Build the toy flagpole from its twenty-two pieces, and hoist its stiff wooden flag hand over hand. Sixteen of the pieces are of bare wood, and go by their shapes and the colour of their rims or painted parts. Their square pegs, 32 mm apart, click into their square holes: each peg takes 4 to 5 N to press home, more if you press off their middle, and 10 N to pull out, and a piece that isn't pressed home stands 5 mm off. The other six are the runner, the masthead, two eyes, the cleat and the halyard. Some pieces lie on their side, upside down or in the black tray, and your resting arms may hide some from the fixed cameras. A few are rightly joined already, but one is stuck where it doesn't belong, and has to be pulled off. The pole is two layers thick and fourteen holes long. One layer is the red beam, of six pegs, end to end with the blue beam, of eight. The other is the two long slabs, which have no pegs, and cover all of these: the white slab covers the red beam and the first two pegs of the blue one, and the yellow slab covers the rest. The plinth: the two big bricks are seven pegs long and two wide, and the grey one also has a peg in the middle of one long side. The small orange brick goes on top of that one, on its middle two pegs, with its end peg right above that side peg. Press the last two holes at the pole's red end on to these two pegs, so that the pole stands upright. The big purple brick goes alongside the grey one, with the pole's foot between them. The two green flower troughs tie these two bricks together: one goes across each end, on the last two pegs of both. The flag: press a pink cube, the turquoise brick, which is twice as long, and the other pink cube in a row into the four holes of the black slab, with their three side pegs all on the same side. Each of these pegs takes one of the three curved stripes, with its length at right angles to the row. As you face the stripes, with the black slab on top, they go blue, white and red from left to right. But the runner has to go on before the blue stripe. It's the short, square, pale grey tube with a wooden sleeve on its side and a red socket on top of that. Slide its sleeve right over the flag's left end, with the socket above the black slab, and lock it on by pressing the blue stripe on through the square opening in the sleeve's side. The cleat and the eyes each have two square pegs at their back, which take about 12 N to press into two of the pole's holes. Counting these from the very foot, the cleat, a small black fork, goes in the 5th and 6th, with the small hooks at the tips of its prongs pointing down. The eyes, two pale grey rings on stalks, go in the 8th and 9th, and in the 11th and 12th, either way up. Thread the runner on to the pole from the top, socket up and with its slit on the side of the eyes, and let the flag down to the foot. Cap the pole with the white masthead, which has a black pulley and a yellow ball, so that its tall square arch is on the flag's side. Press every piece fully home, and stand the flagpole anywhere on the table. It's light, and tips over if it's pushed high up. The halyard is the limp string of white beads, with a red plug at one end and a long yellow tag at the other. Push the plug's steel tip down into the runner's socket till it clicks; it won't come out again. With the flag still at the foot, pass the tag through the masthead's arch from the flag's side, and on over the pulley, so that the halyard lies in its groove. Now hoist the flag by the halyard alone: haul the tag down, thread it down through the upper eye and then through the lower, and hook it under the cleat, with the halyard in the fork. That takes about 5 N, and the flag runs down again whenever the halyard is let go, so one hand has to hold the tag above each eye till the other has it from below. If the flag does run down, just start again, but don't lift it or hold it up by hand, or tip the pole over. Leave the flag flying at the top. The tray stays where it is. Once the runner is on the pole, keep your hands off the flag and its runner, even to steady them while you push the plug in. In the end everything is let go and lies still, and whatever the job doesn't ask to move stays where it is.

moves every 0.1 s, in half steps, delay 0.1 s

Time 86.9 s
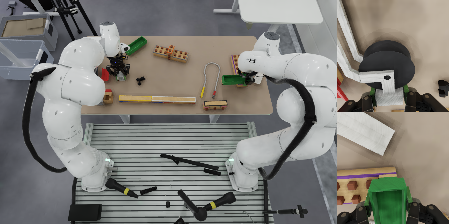C566 R610751417499600499503499400053e605625315 L425759429502597475600500507041e418636342

R500500500500500500516 L528430500503490501490
R500500504502502499509 L538456501501484502490
R503498505 L557482506501478502490
R503498505 L572488509504476502490
R505472504 L571486510504476502490
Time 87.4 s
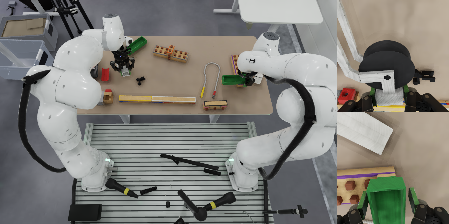C566 R610751416498600498503498400068e605625314 L436748430504597477598501521041e417634338

R506446506503500501500 L565486508503474501490
R504434500 L563492509502476499490
R515454503503488498500 L566496510503476501490
R523478508506478494500 L569496511503474501490
R527486510506478494500 L568496509503478501490
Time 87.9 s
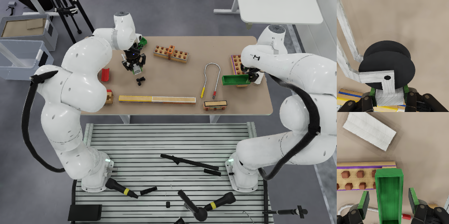C566 R611740418499600500510500400068e606625309 L454745432508598481590501544041e421636338

R525484511507478496500 L566498510503476501490
R525488511507478496500 L567500512502474499490
R527492510505480497500 L566500510502476499490
R527496510504478495500 L564502511502476499490
R526496513506476494500 L569500511502476499490
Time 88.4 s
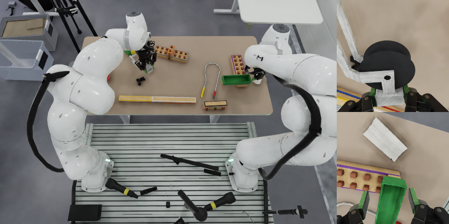C566 R617738420502600504530503405068e606625307 L471745435511598485578501563041e427639339

R525496511506480494500 L568500509502476499490
R525500511507480496500 L566500510502476499490e517514509
R528502512506478494500 L568500509502474499490e517514509
R527504510506478494500 L564500511501476497490
R525506511504478495500 L567500512501476497490
